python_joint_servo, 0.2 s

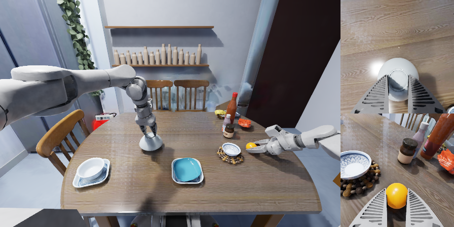R joints -63 -52 -10 -59 8 -10 58, 390 -457 29, 61 37 -70, 66 -73 19, 51. L joints -3 29 94 -59 -129 59 41, 426 147 103, 32 -6 -95, -18 -98 0, 51. Base. Camera -242 24 592, 88 0 -47, 0 -100 0
right.servo_j([-1.097, -0.905, -0.169, -1.031, 0.140, -0.171, 1.011])
right.gripper.move(0.051)
left.servo_j([-0.057, 0.504, 1.644, -1.030, -2.255, 1.022, 0.709])
left.gripper.move(0.051)
base.move(0.000, 0.000, 0.000)

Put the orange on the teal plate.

right.servo_j([-1.108, -0.927, -0.151, -1.085, 0.153, -0.217, 1.022])
right.gripper.move(0.044)
left.gripper.move(0.010)
